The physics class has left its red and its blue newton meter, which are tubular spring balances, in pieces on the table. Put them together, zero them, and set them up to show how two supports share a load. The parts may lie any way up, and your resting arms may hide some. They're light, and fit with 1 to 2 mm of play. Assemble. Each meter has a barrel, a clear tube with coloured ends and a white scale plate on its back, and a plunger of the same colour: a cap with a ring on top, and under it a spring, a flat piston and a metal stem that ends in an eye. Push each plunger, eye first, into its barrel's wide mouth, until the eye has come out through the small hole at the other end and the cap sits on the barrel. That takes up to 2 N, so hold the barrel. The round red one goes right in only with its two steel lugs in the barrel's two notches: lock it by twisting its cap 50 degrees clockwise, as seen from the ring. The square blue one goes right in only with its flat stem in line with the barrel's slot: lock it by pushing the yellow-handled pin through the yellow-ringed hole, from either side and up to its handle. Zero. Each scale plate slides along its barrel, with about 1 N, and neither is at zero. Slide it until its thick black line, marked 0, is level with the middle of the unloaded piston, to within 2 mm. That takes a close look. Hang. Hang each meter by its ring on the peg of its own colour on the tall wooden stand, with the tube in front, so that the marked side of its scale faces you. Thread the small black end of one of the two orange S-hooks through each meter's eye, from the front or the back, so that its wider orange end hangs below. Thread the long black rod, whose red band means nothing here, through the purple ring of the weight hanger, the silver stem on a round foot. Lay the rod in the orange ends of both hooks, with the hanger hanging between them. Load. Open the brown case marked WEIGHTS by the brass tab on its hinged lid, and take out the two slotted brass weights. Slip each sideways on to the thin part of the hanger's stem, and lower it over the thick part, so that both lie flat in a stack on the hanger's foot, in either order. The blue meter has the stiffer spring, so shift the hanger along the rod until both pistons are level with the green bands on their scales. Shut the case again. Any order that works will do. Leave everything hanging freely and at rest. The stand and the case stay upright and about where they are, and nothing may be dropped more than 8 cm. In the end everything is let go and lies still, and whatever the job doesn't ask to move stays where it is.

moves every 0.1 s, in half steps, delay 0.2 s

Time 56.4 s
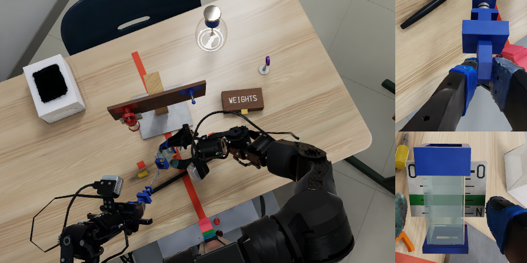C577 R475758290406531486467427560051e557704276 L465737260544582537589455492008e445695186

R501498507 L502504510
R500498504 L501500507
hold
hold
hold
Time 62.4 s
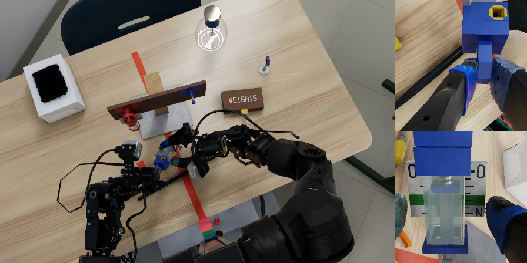C577 R475758292406532487467426559051e557704277 L473751282546581537588454491008e449708207

R497496497
R497496497
R497496497
R497498497
R497498497
R497498497
R497498497
hold
R499498497
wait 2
L500500500500500500516
L500500500500500500516
L500500500500500500513
R504504506
R504504506
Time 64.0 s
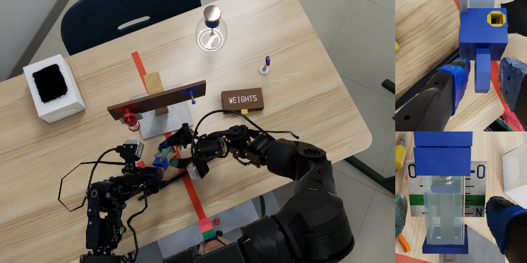C577 R475757291406531486467426559051e557704277 L473751282546581537588454491021e449708208

R505504504
R505504504
R503504503 L490488493
R503504503 L483476485
R503504503 L477464478
R503504503 L477464474
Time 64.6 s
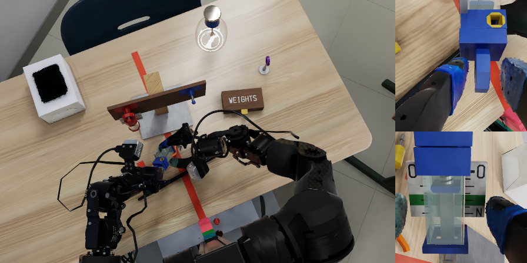C577 R475757291406531486467426559051e557704277 L472749282546580538588454490022e449708207

R518504504500506500490 L473480477497510505500
R533502504497512501490 L472496479499518513500
R548496496494514504490 L470502480501524518500e461472500
R552492493493516506490 L467504481500528520500e458468500
R546486486494516508490 L468508483501532522500
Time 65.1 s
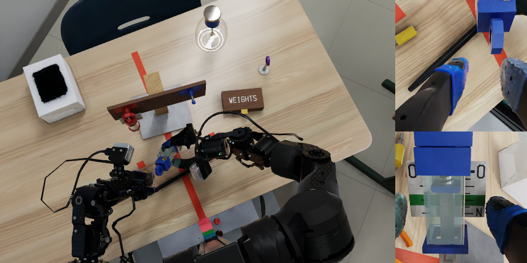C577 R478756291405529490471426561051e561704275 L467744278545582535589459483022e444704205

R542484480494518508490 L471510487501532522500
R541482477492518507490e550494459 L475514488501532522500
R539482476492518507490 L476514491501530522500
R540482479494520508490 L477516492503530523500
R540484479494520508490 L477516494503530523500e477480511
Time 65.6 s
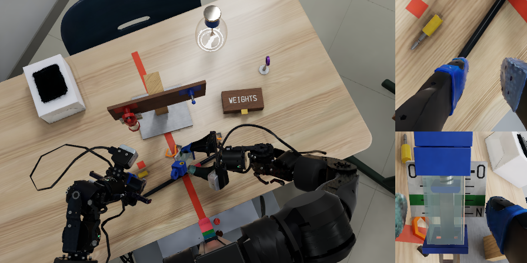C577 R488753287403522502486429569051e572702268 L462746275539588526587475457022e438700207

R538488480491520509490 L478518494501530522500e475480515
R535492481491522509490 L475518497503532523500
R531498481491524509490 L481520502503530521500
R527502479491524511490 L489524504503530521500
R520506485491524511490 L498528510503532521500e492496527
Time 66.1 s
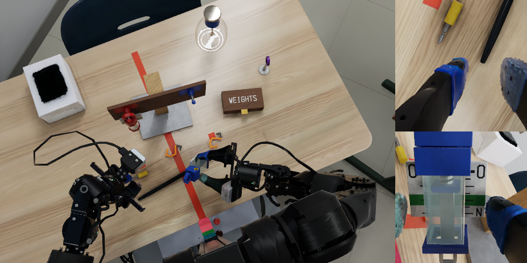C577 R497749283403515520505433574051e580700260 L458750274527594520575492434022e435697210

R517512488490524513490 L502532514502532521500e491494533
R510518493491524511490 L502532519502530521500
R503522497491522509490e475524453 L504530524503524517500
R498518499492518507490e474522455 L513526519503520512500
R502512501497512503490 L508516510501512507500e491490524
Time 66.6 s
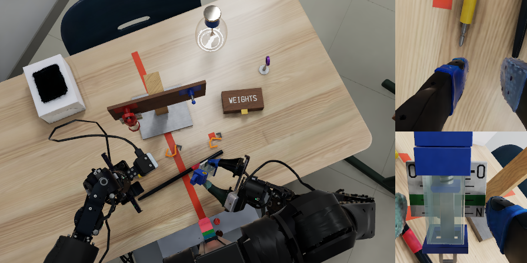C577 R501751281408507539527440576051e579702253 L457758277515598516555506417022e434697216

R502512501497508501490 L507512508500508504500e486484525
R497510501498506504490 L496510509501508507500
R496510500497508505490 L495512511501506507500
R497510501498508504490 L503514508500506504500
R498508504499508502490e482510476 L507512508500508504500e496490522
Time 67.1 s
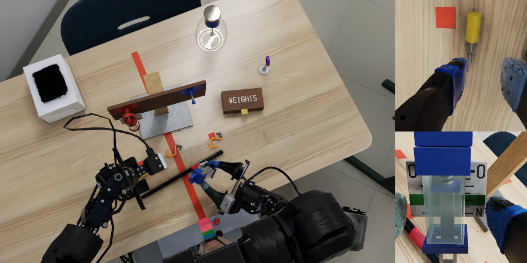C577 R500754281412506547536445575051e575706247 L459762279511598516546510412022e434697222

R498508504499506502490e482508476 L506512507499508506500e494488523
R500508504497506503490 L498508510501506507500
R503508499 L498504510
R501504498
hold
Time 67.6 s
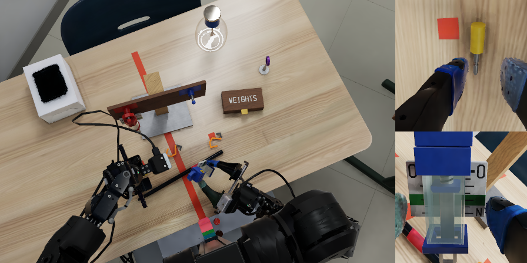C577 R499755282414504552542446573051e571708243 L461765281508598516540512409022e434696226

hold
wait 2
L499518502
L501532503
L504534502499498502500
L507530499
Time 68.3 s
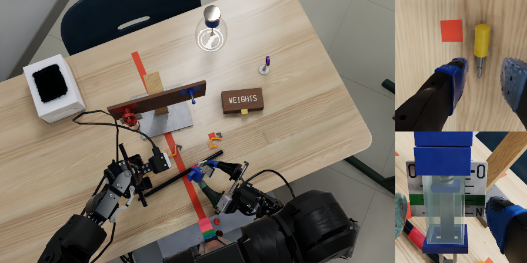C577 R499756282414504552542446573051e571708243 L460767282507598517540513409022e435697226

L507526499
L505522498
L504518500
L505514498
L505514498
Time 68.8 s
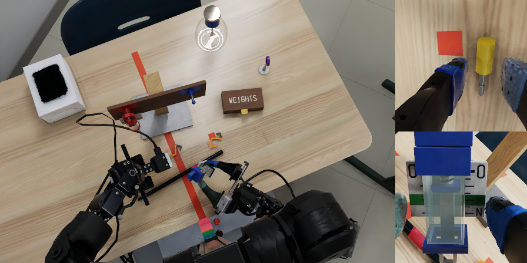C577 R499756282414504552542446573051e571708243 L460773283506598517541513410022e438699228

L505516498
L503516497
L503510497498500499477
L504504495498500499477
L504502495500500500488
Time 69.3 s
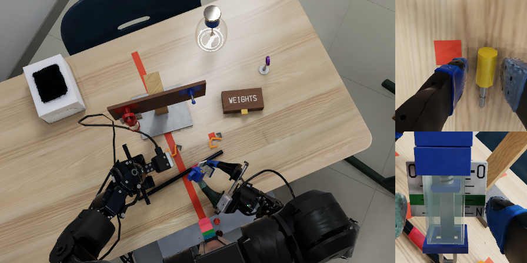C577 R499756282414504552542446573051e571708243 L461776283506598517541513410017e439700229

L504502495500500500489
L503502495498500499489
L503502495
L502502496
hold
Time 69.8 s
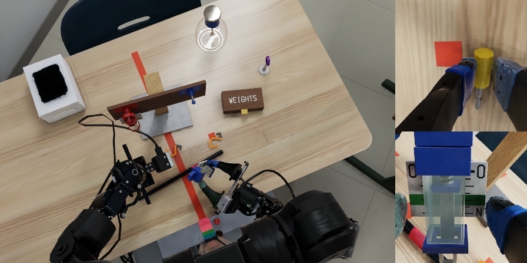C577 R499756282414504552542446573051e571708243 L461776284506598517541513410011e439700229

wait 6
L500474500
L497446501
L492414507506494496490
L484398510509488495490
L488388508510484493490
L492384507509482491490
L506382511510482487490
